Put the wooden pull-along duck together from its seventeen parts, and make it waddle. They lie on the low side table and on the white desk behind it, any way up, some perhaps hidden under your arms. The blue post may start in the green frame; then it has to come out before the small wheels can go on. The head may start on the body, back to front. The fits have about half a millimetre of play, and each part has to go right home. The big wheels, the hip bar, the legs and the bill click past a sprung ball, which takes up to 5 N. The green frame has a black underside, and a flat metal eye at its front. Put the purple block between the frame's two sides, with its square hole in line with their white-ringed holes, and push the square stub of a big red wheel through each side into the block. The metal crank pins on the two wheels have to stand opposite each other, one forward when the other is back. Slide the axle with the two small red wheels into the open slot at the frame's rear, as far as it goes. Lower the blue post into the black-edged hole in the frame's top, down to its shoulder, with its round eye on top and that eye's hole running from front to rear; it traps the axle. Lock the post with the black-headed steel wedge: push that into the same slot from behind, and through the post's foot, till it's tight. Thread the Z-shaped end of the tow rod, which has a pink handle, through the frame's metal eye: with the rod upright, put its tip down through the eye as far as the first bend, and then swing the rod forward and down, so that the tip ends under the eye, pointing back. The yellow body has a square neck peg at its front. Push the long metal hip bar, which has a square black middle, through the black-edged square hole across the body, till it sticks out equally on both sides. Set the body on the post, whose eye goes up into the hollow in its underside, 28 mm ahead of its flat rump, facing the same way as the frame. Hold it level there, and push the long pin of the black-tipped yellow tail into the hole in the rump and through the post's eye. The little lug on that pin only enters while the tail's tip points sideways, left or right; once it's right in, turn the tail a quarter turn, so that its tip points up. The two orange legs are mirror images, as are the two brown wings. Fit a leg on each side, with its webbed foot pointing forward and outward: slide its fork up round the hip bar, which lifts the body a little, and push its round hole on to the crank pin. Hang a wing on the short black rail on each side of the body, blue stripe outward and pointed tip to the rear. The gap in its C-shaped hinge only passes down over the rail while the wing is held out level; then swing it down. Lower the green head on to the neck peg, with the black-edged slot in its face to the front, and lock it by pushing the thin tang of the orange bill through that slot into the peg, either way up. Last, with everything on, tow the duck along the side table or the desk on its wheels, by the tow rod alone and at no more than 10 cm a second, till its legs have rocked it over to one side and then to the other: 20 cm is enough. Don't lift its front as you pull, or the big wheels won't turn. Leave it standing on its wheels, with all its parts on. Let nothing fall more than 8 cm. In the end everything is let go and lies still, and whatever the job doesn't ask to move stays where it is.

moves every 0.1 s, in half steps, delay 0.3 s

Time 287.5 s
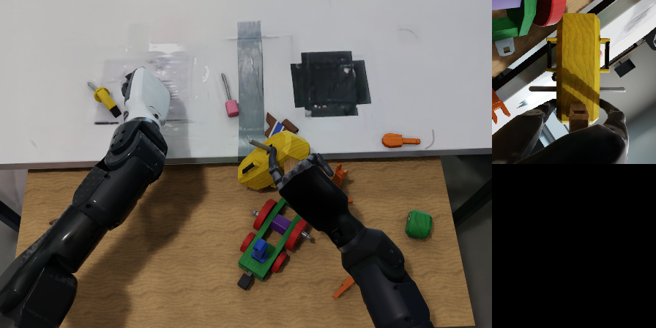C565 R522706346486535593419442509056e572700245 L449712376457585531552495585031e431682283

L483498511508504521500
L483502509506504520500
L487500507505502514500
L489500509505502516500
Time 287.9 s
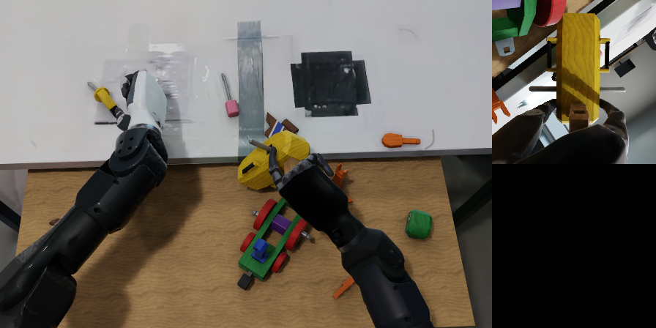C565 R522706346486535593419442509056e572700245 L445713378444575537556501583031e430682284

L489500509505504518500
L489502509506504520500
L491502509507504517500
L494502504503502510500
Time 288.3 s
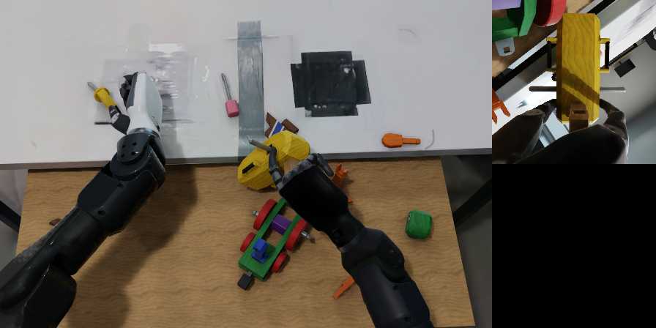C565 R522706346486535593419442509056e572700245 L442714379437567540557505582031e430682284

hold
L506498502
L504496502
L506496502
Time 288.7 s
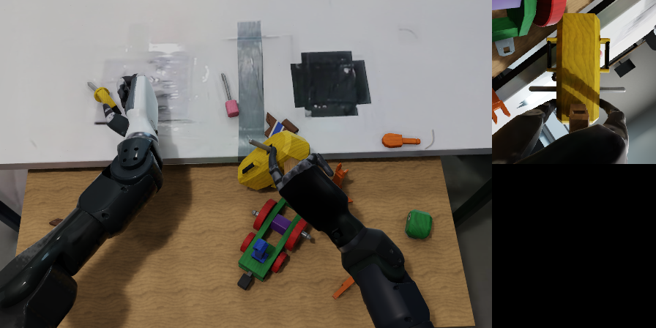C565 R522706346486535593419442509056e572700245 L439714380432559543558508581032e431682284

L504498502
hold
hold
hold
hold
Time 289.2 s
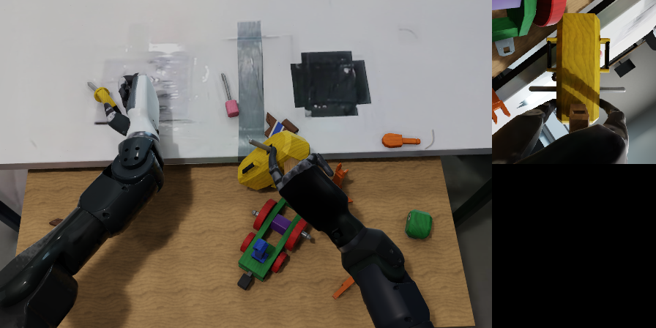C565 R522706346486535593419442509056e572700245 L440714380432559543558507581032e431681284

L492512503
L488522505
L486524505
L488518505
L490514505
L490510507
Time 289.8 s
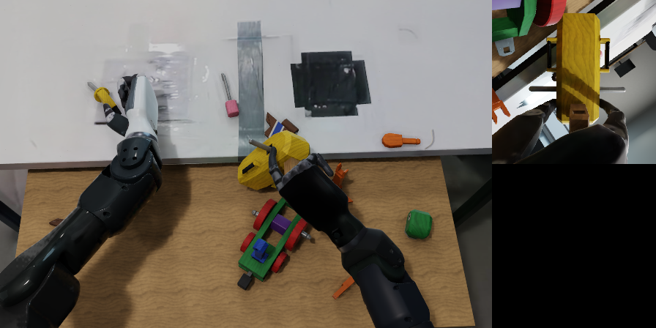C565 R522706346486535593419442509056e572700245 L439716381432559543558508581032e432682284

L492508505
L492508507
L490508507
L494504504
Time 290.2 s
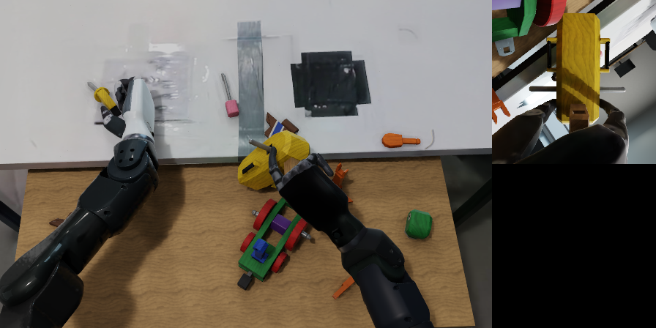C565 R522706346486535593419442509056e572700245 L437720382432560543558508581032e433682284

hold
hold
L500498502502500498466
L500500502502500498466
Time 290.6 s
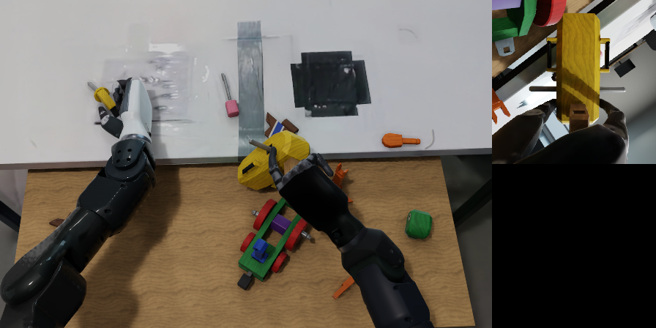C565 R522706346486535593419442509056e572700245 L435721383432559542558509581032e434681284

L500500500500500498488
L500500500500500500488
L498500500500500500488
hold
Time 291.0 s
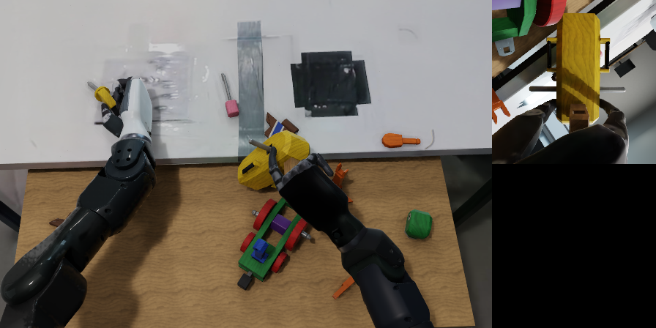C565 R522706346486535593419442509056e573700245 L435721383432559543558508581017e434681285

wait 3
R526460500498498500490
R552420500498498498490
R588406501502502496490
R608416500502502494490
R604448496500502494490
R596466495500502494490e583452490
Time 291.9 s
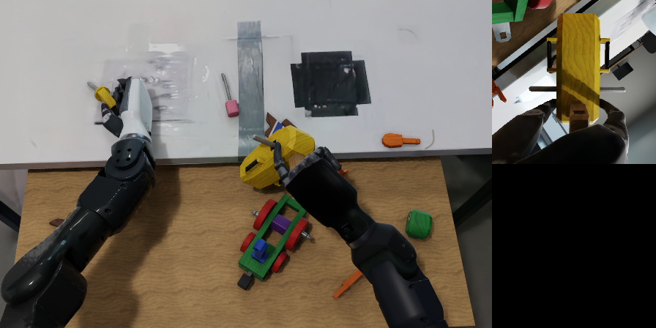C565 R526698345483537591420441508056e578698245 L435721383432559543558507581017e434681285

R588476493e579450488
R586484491500502494490
R588488493
R590494493
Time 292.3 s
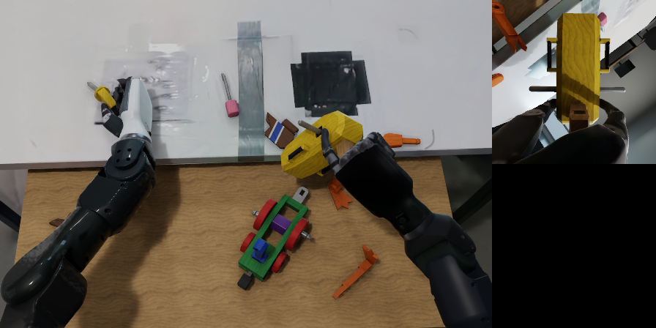C565 R543687344483538591420441509056e592691243 L435721383432559543558507581017e434681285

R566502495e543466487
R568508493e543464485
R573510488
R590512491
